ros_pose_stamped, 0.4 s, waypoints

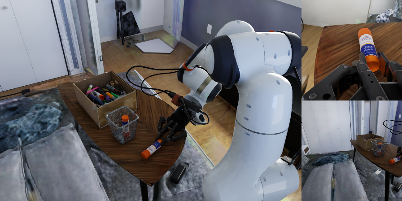R 357 13 23, -15 93 -33, 99 16 0, 26. Camera -141 433 739, 63 -47 -62, -59 -80 1
pose: {position: {x: 0.3568, y: 0.0127, z: 0.0233}, orientation: {x: -0.528, y: -0.622, z: -0.374, w: 0.440}}
gripper: {position: 0.0256}

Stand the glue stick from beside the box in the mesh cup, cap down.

pose: {position: {x: 0.3776, y: 0.0700, z: 0.1316}, orientation: {x: -0.612, y: -0.700, z: -0.242, w: 0.278}}
gripper: {position: 0.0000}
